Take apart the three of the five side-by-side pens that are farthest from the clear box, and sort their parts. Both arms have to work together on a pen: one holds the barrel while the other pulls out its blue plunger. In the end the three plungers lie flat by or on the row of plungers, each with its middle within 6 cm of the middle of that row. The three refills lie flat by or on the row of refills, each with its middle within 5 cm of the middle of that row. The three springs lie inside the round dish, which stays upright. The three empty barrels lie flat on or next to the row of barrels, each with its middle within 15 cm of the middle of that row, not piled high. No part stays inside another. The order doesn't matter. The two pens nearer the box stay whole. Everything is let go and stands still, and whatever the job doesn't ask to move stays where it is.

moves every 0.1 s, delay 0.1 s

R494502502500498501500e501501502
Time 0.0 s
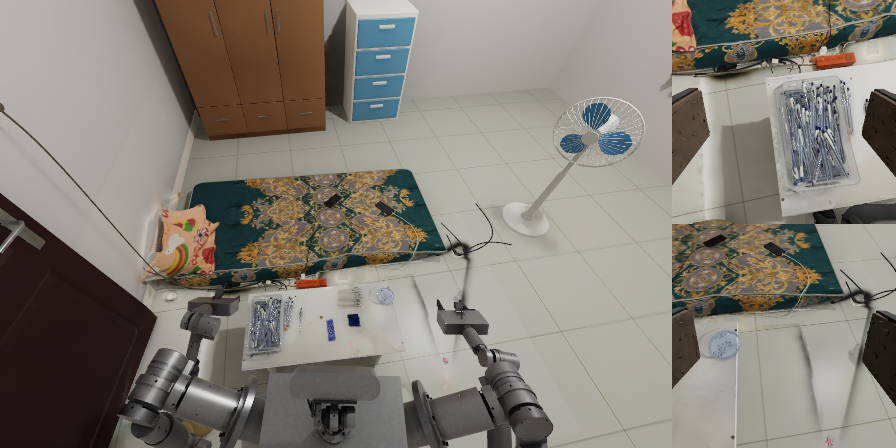C552 R619773364502558581600498499078e615754215 L399776366502581559600500497078e389770251

R475510508500493503500e503505507 L503500500
R452518515501488506500e507510514 L503501500
R429524519501482508500e510514521
R410529519501477509500e512518530 L502500500
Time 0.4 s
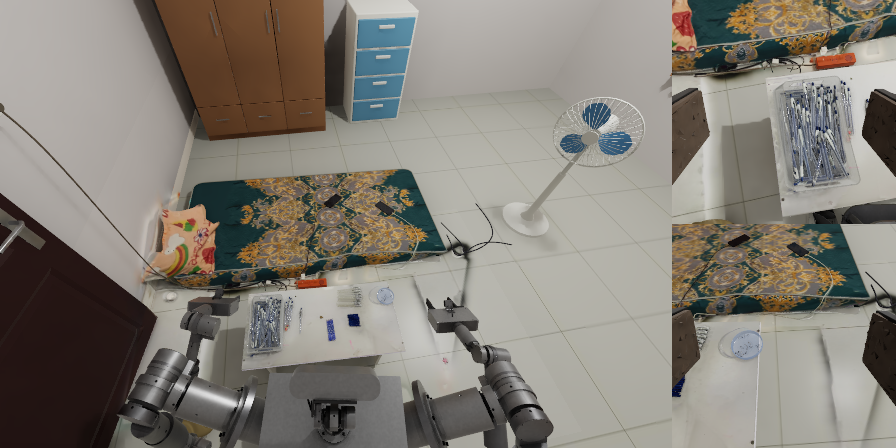C552 R606779369488558581599504512078e617757220 L399776366502581559600500497078e389770251

R396531515501474510500e513520536 L502500500
R386533507501471509500e513521543
R385535497502470506500e514519547
R388539487502470505500e514517552 L502500500
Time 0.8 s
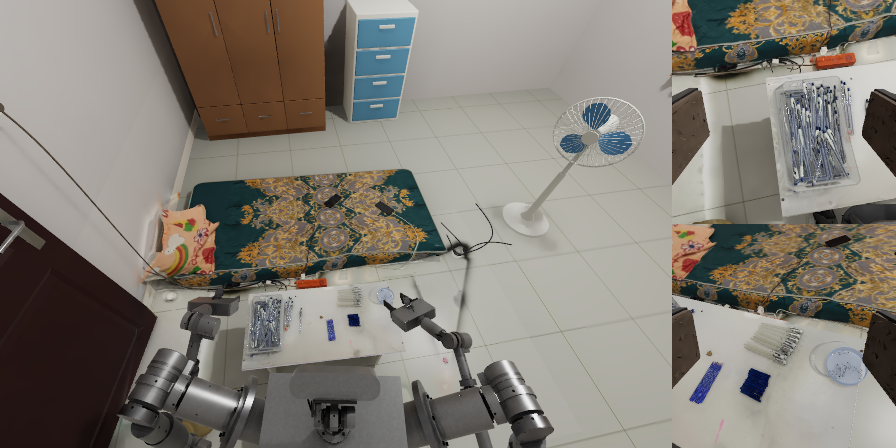C552 R561793375450553569585515550078e622765235 L399776366502581559600500497078e389770251

R399545479501471502500e513515554 L502500500
R415550475501474499500e512511556
R435553475502477496500e511507555
R454557476503479493500e509504552
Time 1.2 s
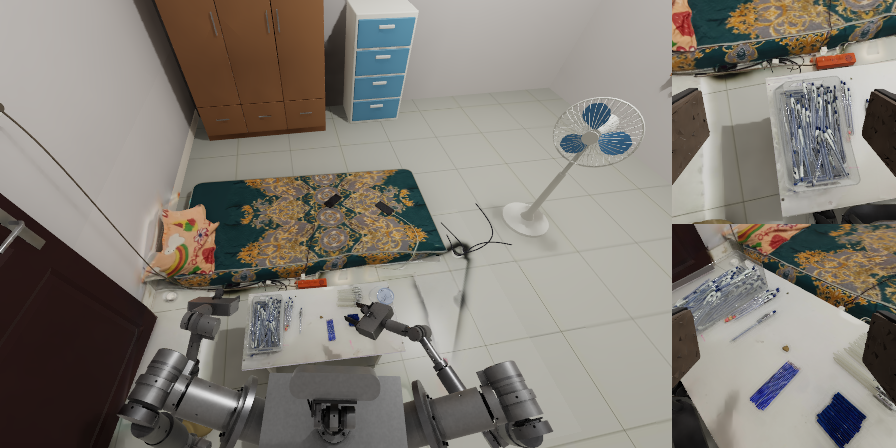C552 R520813367426551544558514580078e628771258 L399776366502581559600500497078e389770251

R471555483504482492500e507501548
R486551491504486492500e505498544
R496543495503490492500e504497535
R502532501502493494500e502497526
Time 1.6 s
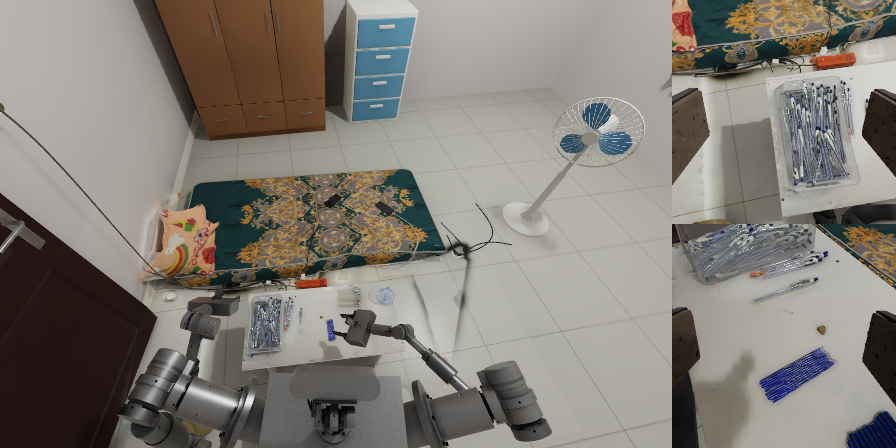C552 R509835362424558528537504593078e631771277 L399776366502581559600500497078e389770251

R503520502502496496500e501498515
R502508500e501499505
R501503498
R500502498
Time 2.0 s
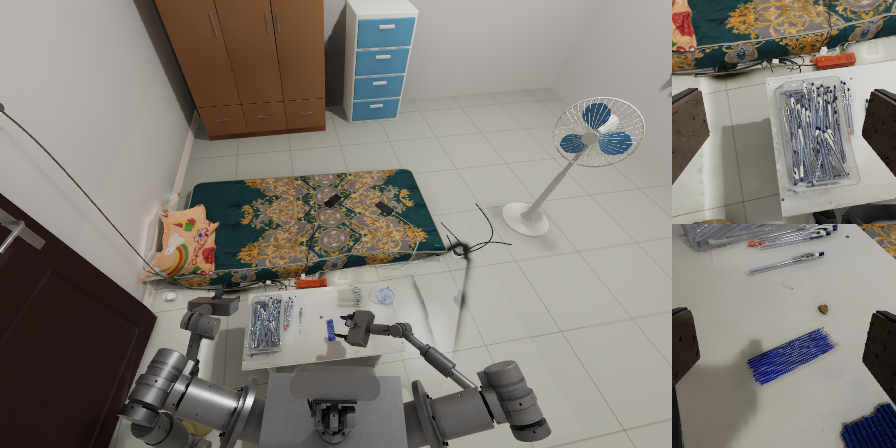C552 R510842363426562526533501594078e631770283 L399776366502581559600500497078e389770251

R500502498
R501502499
R501502499
R501503498
R501503498
R501502498
R500502498
R500502498
R501502499
R501502499
R501502499
R501502498
R501502498
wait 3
L503503502e500500501
L510513508499499499500e502501504
L520527515497497498500e503503509
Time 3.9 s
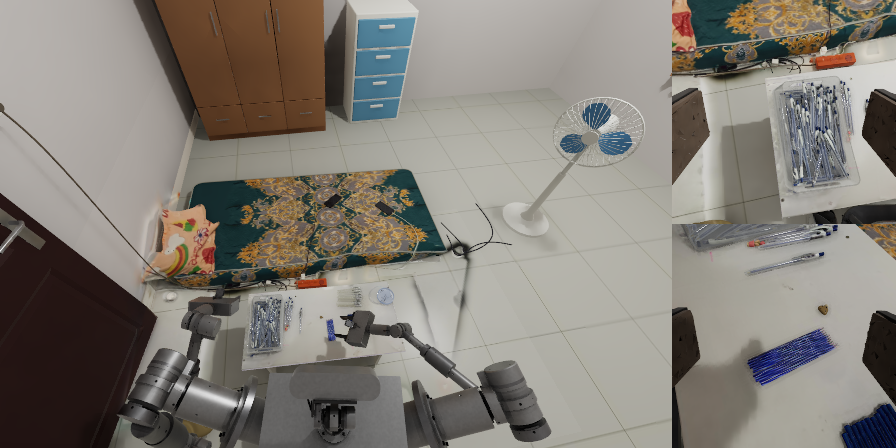C552 R510842362426562526533500594078e631770283 L400777367502581559600500497078e389770251

L530539521496496497500e505504513
L539547524496496497500e506504515
L548555524497496498500e508504517
L553559521497497500500e509504518
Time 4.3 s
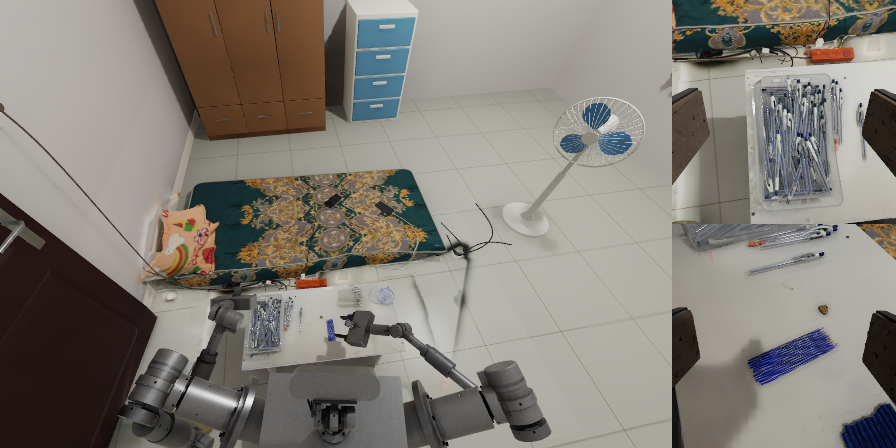C552 R510842362426562526533500594078e632770283 L413795376501584555600496504078e391771256

L556564517497498501500e510504520
L559563513e510504521
L555562507499500501500e510503519
L551559502499500502500e511502520
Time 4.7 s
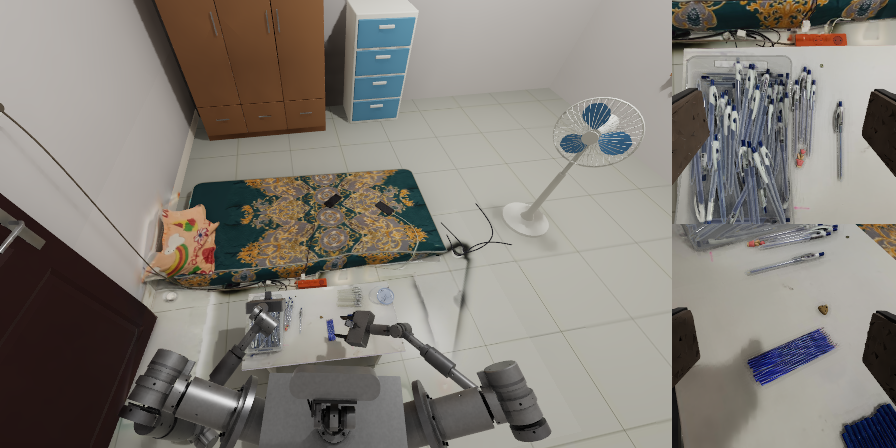C552 R510842362426562526533500594078e632770283 L437823382499586552600497507078e395773264

L546554498500502503500e510502518
L538545496501503502500e509501515
L531536495502502501500e507501511
L520528495501501502500e506500509
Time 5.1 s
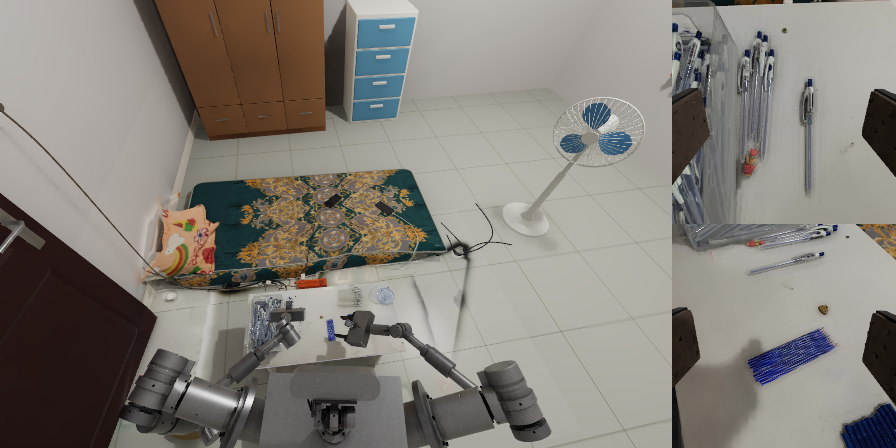C552 R510842362426562526533500594078e632770283 L455845381498585552600499506078e399773271

L512516498e504500506
L504505500e501500502
hold
hold
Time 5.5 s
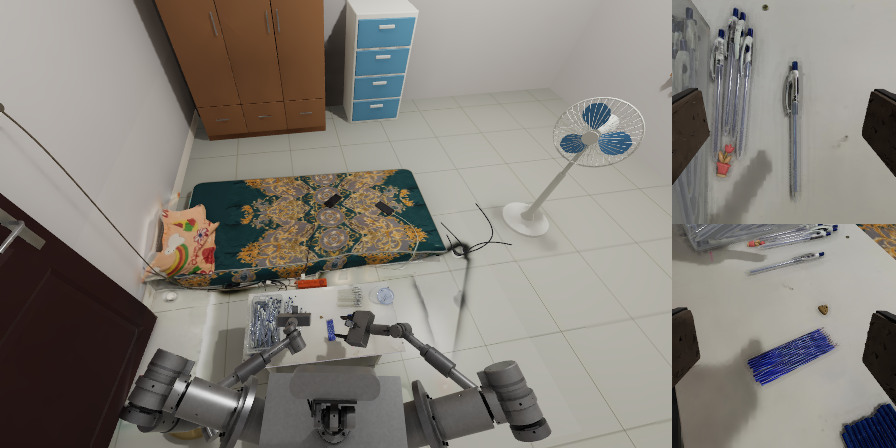C552 R510842362426562526533500594078e632770283 L459851379497585552600501504078e400773273

hold
hold
R500500500500500500460 L501502500497501500460
R500500500500500500460 L503503500495501500460
R500500500500500500466 L503503501495500499460
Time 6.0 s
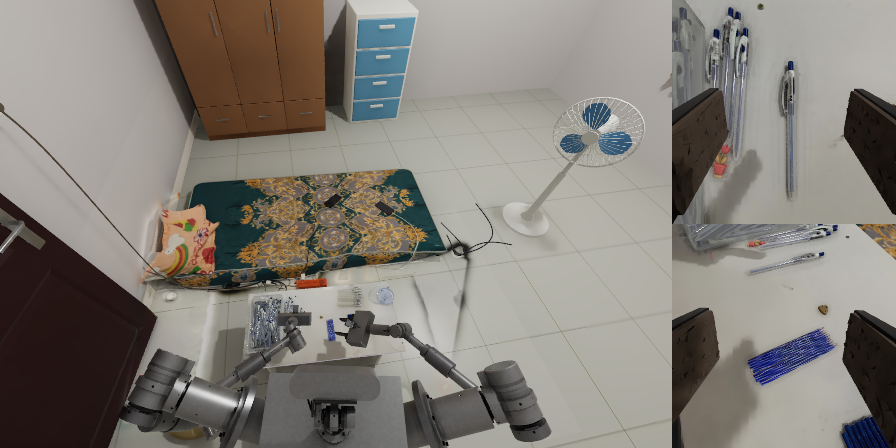C552 R510842362426562526533500594048e632770283 L460851380498586551600500503048e401773274

R500500500500500500486 L503503501495500499478
L502502501496500500493
L502501501496500500500e497499514
L501502501497500500500e495499513
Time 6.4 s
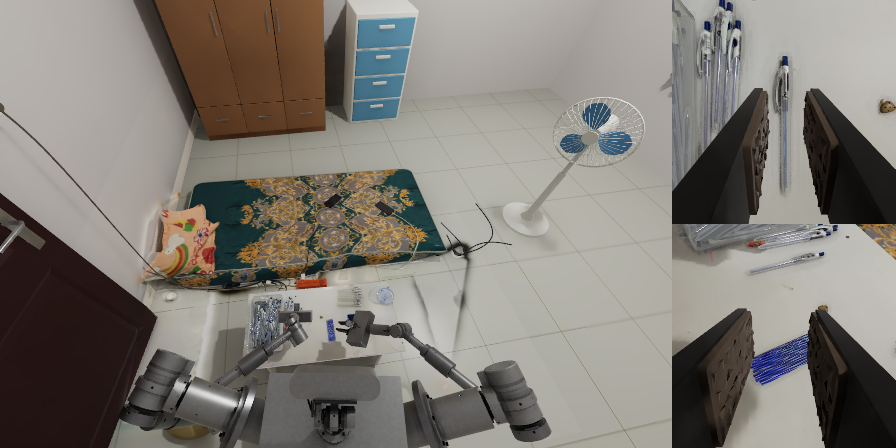C552 R510842362426562526533500594024e632770283 L462852380499590544600499504016e402774278

L503501501497500500500
L501502501496500500500
L502502501496501499500
L502502501497500500500
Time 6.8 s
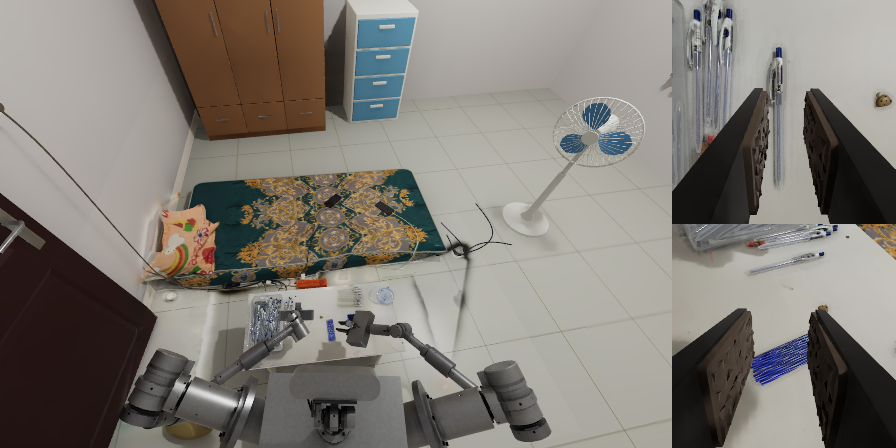C552 R510842362426562526533500594024e632770283 L463853380499592539600499503016e402773283

L502502501497500500500
L502502501496500499500e498498512
L501502501496500500500e498498513
L502501501496501500500
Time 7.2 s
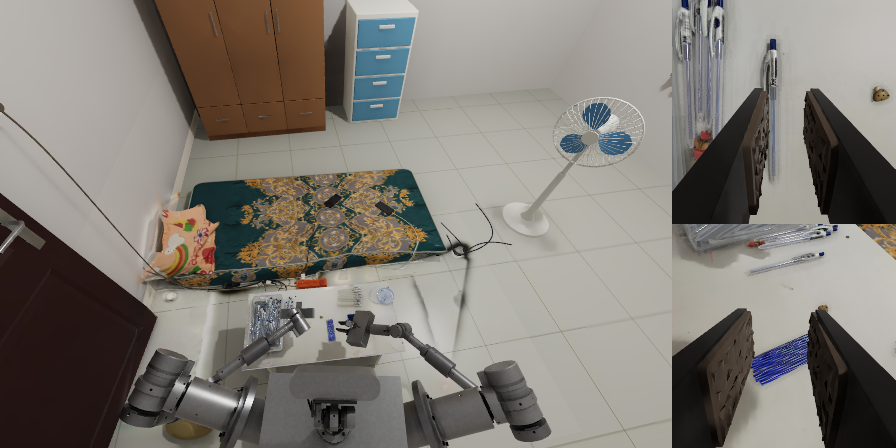C552 R510842362426562526533500594024e632770283 L464854380500594534600499504016e403773287

hold
hold
hold
hold
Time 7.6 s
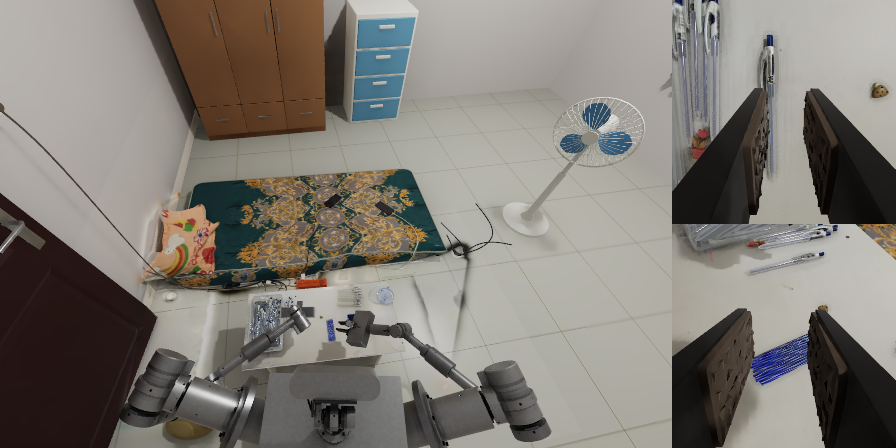C552 R510842362426562526533500594024e632770283 L465854380500595531600499503016e404773289

hold
L497504499e502501497
L492512496500499500500e503502491
L491514495e503502490
L495507497e502501495
L499502499
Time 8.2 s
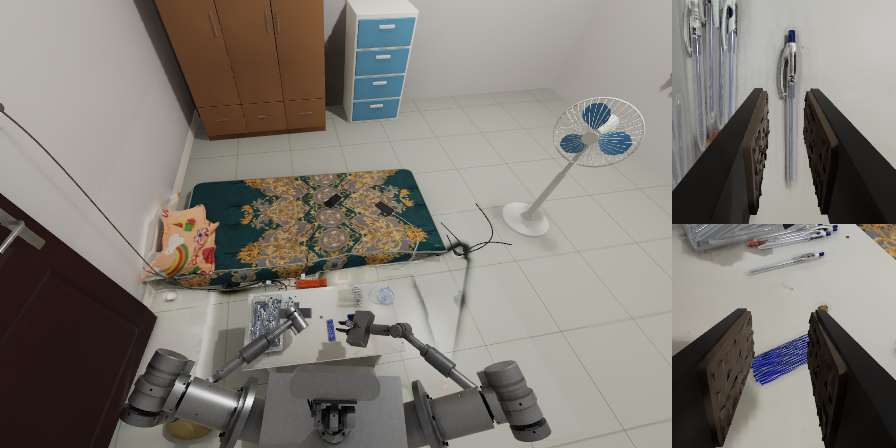C552 R510842362426562526533500594024e632770283 L460858380498595531600500504016e404773287

hold
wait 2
L503511496e503500500
L507532489e507500498
L507535487e508500497
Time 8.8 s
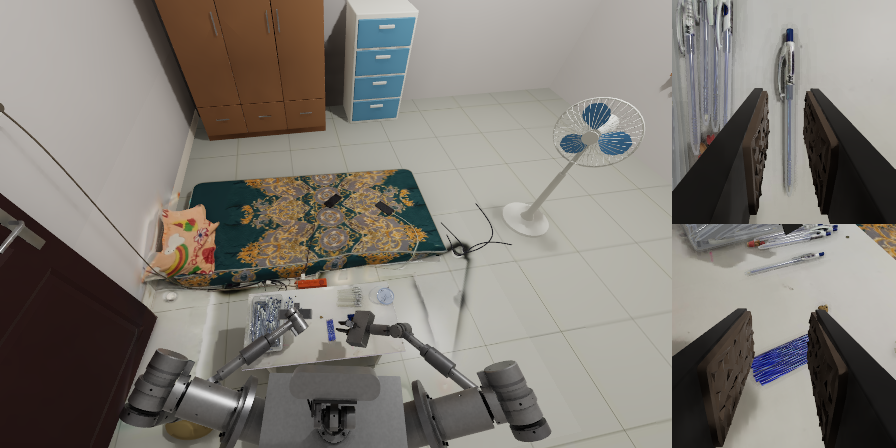C552 R510842362426562526533500594024e632770283 L461862379499595532600500504016e404773286

L503517492e504500499
L501503499
hold
hold
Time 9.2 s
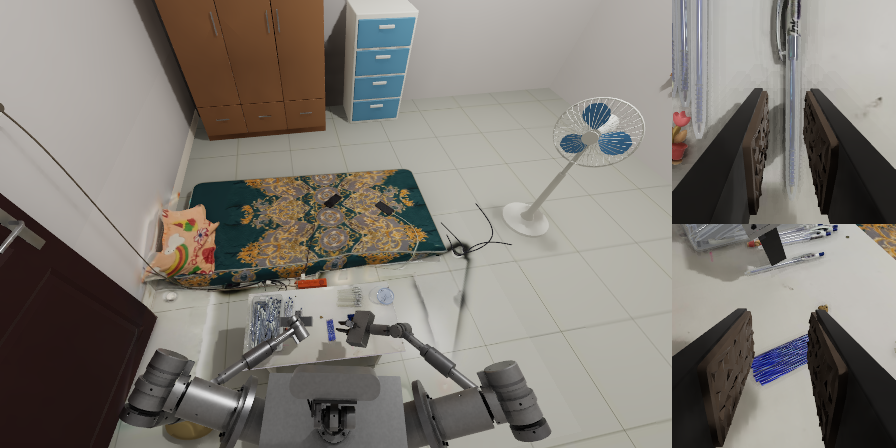C552 R510842362426562526533500594024e632770283 L461870375498595530600501504016e405773285

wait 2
L501501500
L501502500
L501502500
L501502500
L501502500499500501500e496499508
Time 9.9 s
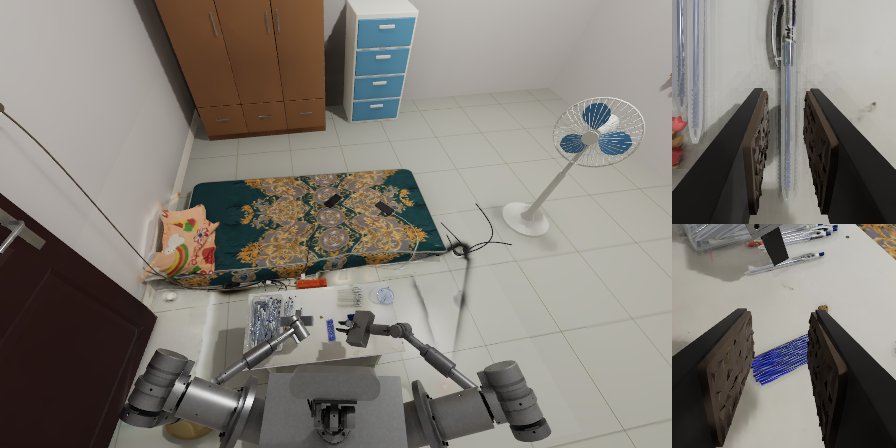C552 R510842362426562526533500594024e632770283 L461870375498595531600500504016e406773285

L501502500e496499509
L500502501
L501503500
L501503500
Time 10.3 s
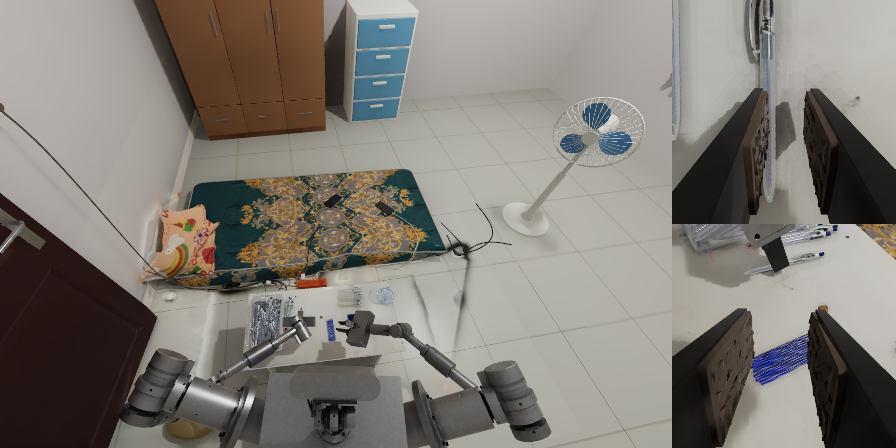C552 R510842362426562526533500594024e632770283 L464871375499595530600500504016e406773287

hold
L500501500
L500502500e495499505
L500502500e494499506
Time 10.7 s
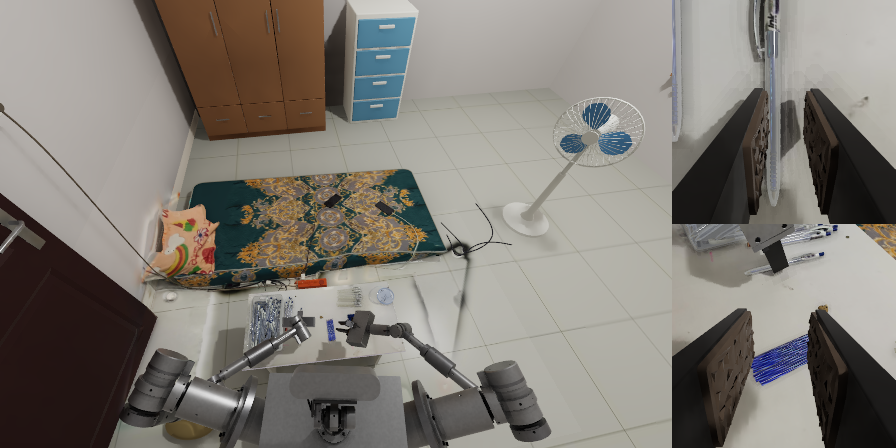C552 R510842362426562526533500594024e632770283 L464872375498595530600500504016e406773288

L499502501
hold
L500502500
L501502500
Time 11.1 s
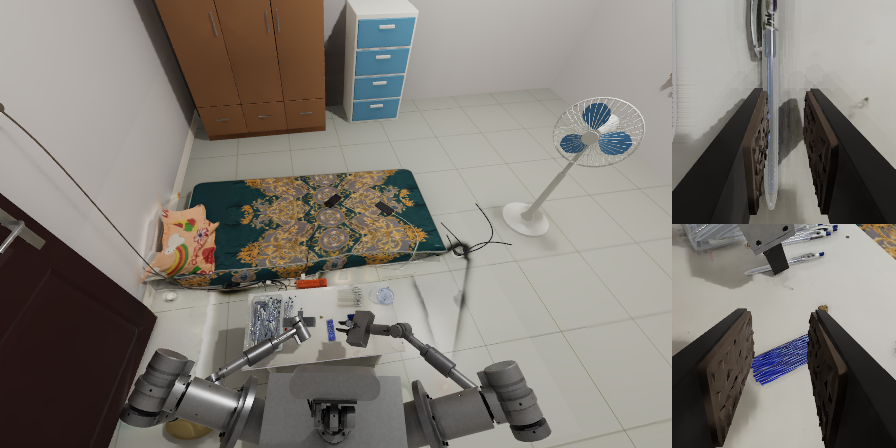C552 R510842362426562526533500594024e632770283 L464872375498595530600500504016e405772289

L500500500
L500500500
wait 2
L499498500
L498496500
L498497499
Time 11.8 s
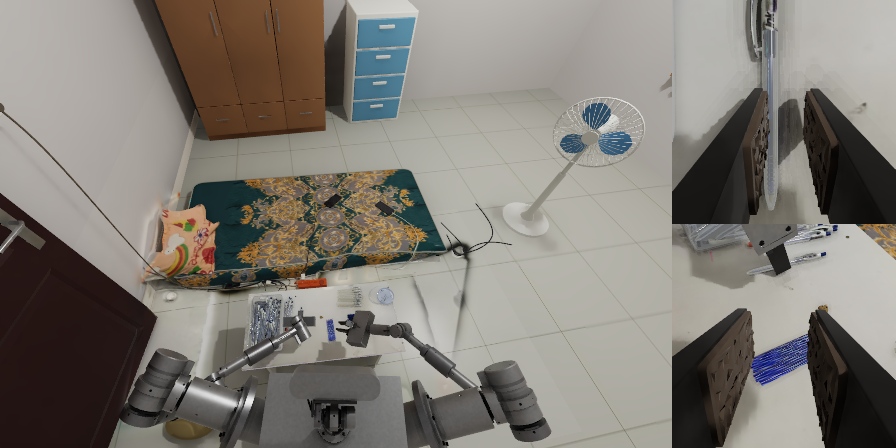C552 R510842362426562526533500594024e632770283 L464872376499595530600500504016e405772289

L497499500
L496500499
L497500500
L498500500
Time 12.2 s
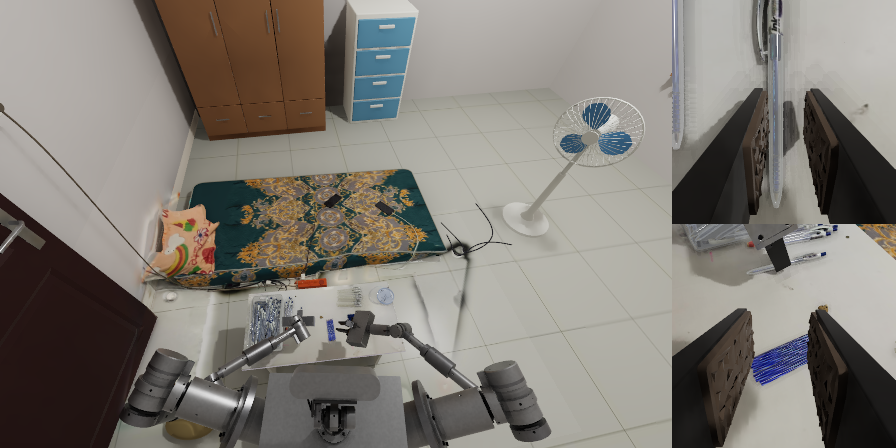C552 R510842362426562526533500594024e632770283 L463872376499595531600500504016e404772289

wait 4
L500501500
L500502500
L500503500
L500503500
L500502500
L501502500
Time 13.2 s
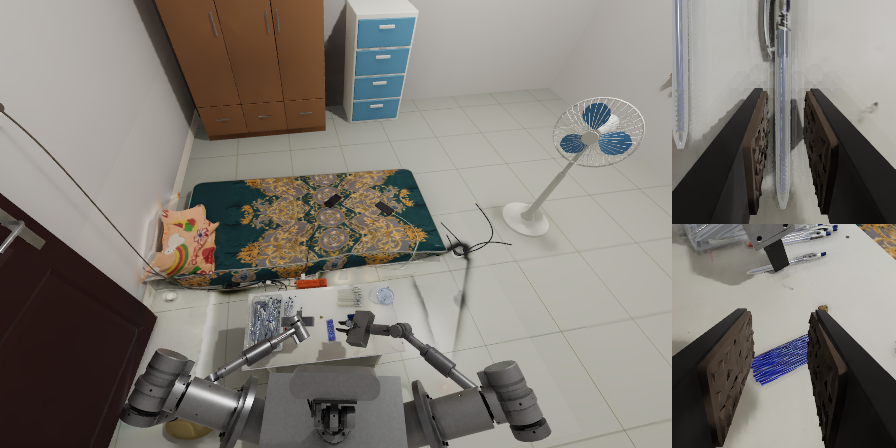C552 R510842362426562526533500594024e632770283 L462872375498595530600501504016e404772289

L500502500
L500502500500501499500
L500502500
L501502499
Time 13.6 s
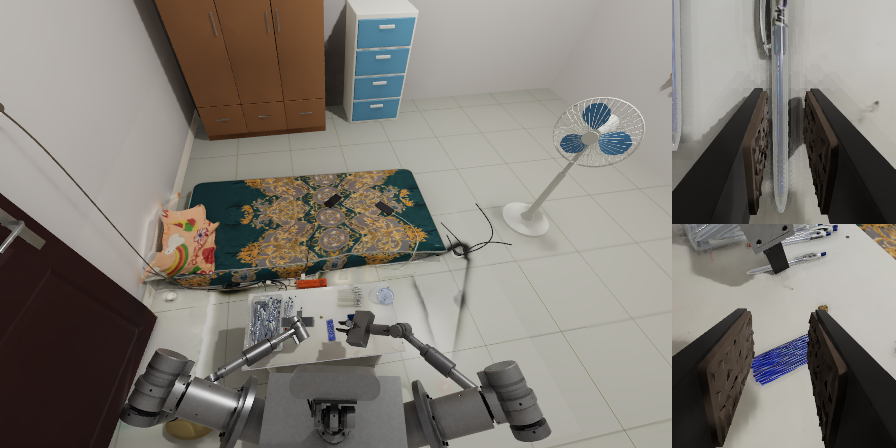C552 R510842362426562526533500594024e632770283 L463873375500595530600500503016e404772289

L500502500
L500502500
L501502500
L501502500
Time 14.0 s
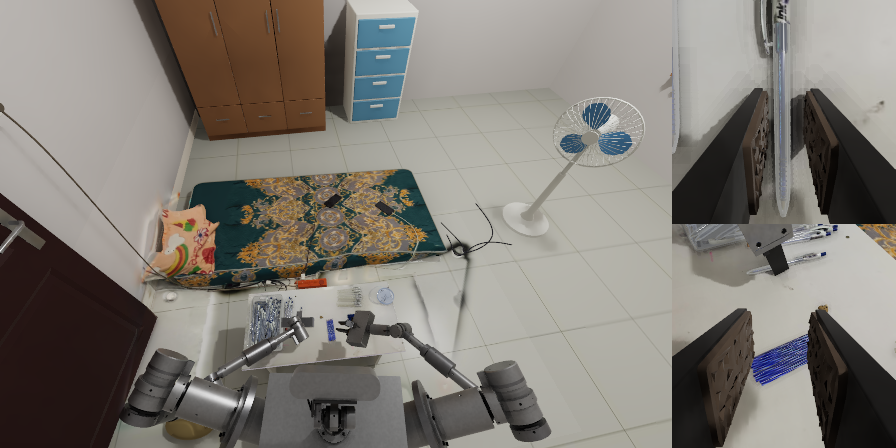C552 R510842362426562526533500594024e632770283 L462874375500595530600500503016e403772289

L500502500e496499504
L500500500
L500500500
L500500499
